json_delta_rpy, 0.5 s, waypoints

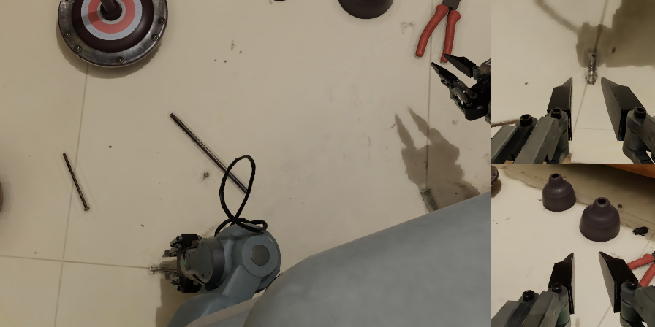R 312 -343 193, 79 21 -57, 26 -97 0, 24. L 175 178 38, 15 43 -89, -95 31 -2, 25. Camera 108 58 1191, 16 -6 -99, -35 -94 0

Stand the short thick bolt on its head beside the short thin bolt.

{"right": {"position": {"x": -0.1, "y": -0.2, "z": -0.3}, "grip": 0.24}, "left": {"position": {"x": -6.7, "y": -0.8, "z": -4.7}, "rotation": {"roll": 0.4, "pitch": 0.8, "yaw": 0.1}, "grip": 0.24}}
